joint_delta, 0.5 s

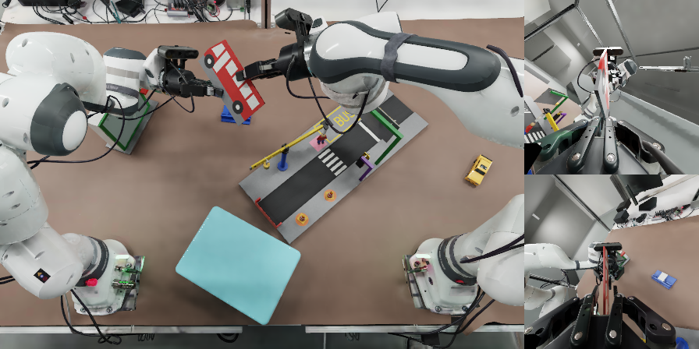R joints 54 -1 -1 -118 73 158 -34, 396 64 422, 14 83 -54, 53 -53 -66, 30. L joints -39 26 27 -120 -96 59 99, 390 134 363, -43 -85 31, -56 52 65, 3. Camera -80 21 1045, 34 1 -94, 0 -100 -1

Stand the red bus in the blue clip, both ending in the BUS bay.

R499504500504503500496500 L500500500500500500500497
